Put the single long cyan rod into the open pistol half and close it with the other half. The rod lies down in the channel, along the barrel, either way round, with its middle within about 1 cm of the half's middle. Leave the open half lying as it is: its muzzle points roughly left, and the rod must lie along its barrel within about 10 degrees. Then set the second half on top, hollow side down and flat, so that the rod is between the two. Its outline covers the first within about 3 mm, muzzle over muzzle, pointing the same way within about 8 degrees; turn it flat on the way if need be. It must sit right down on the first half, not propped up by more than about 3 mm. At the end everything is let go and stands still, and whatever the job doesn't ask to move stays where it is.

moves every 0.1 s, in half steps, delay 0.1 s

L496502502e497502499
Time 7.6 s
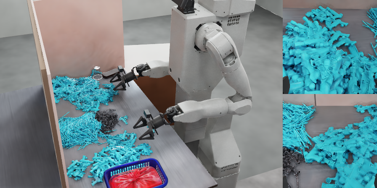C534 R450784704412535470467498594090e602774751 L492784588412535469466499594089e640774647

R497494503 L489512509505496498500e489504501
R497494503 L475518518512494497500e479510497
R498496501 L461524531517492494500e466514493
L452530539518492492500e456518491
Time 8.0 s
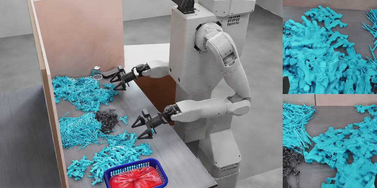C534 R450784704412535470467498594090e602774751 L489784590413537468463495593089e637775646

L444532550519492489500e447520489
L441534560519494485500e441520485
L440536571518496481500e435520483
L443534577515498480500e433520482
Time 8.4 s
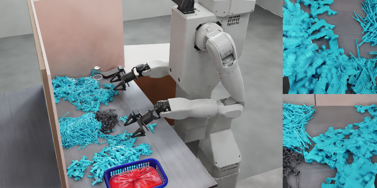C534 R450784704412535470467498594090e602774751 L479790600419549469457486589089e628779643

L445532582512502477500e430518481
L451530581508504474500e430514481
L459524578504506474500e432512481
L466520575499508474500e436510481
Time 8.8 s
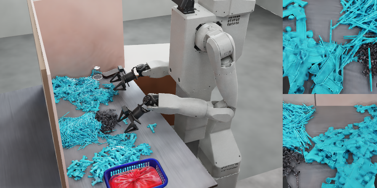C534 R450784704412535470467498594090e602774751 L470796616428564473455487589089e615782639

L473516567496510476500e442506485
L477514556495510480500e449504486
L485510544494508483500e459502488
L491510533494506487500e470502492
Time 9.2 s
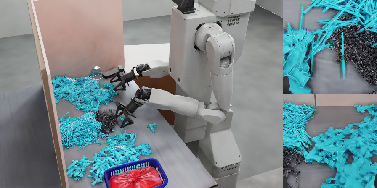C534 R450784704412535470467498594090e602774751 L465799629437574476459495591089e605783636

L494506520497504493500e483500497
L498506510e492500501
L502508505
L503510503
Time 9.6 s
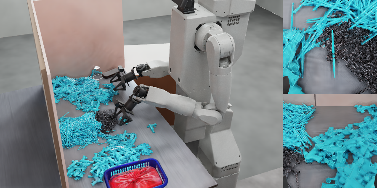C534 R450784704412535470467498594090e602774751 L463798632439575476461499592089e601784635

L503510503
L502506504
L502502504
hold
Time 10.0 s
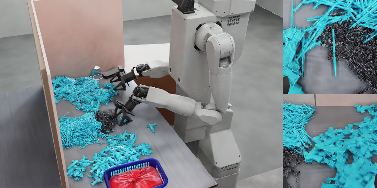C534 R450784704412535470467498594090e602774751 L464799632439576475461499592089e601784634

hold
L494518501500498500460
L486536498500494500460
L483542497499494498460
L484534499499494498464e488500532
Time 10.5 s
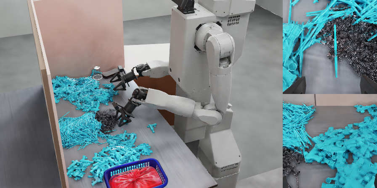C534 R450784704412535470467498594090e602774751 L463805632441577474459500591048e601784635

L482520499499496503480e491498537
L489510505502496504494
L495512504
L497516499
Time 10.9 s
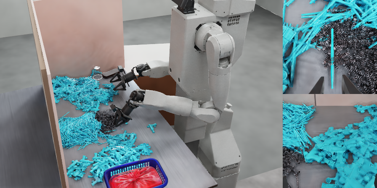C534 R450784704412535470467498594090e602774751 L460808632441576473457499590018e599783640

L496516500
L496514495e498498514
L496514495e498498519
L496514495499496498500
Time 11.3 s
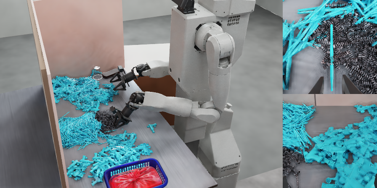C534 R450784704412535470467498594090e602774751 L459811631441576472457500590019e599783640

L497508503
L497502503
hold
hold
